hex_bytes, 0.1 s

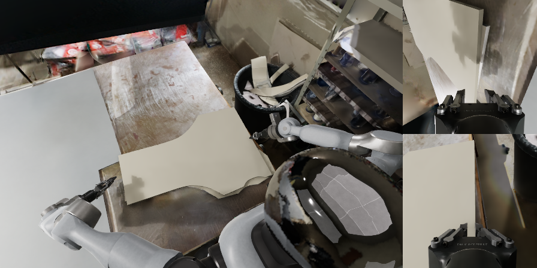R 287 1084 686, -37 85 37, 91 26 32, 14. L -441 1070 423, 44 49 75, -55 81 -21, 40. Camera 1119, 0 84 55, 100 0 0

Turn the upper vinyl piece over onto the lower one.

8027FC8068098088029898008008008008008009C0
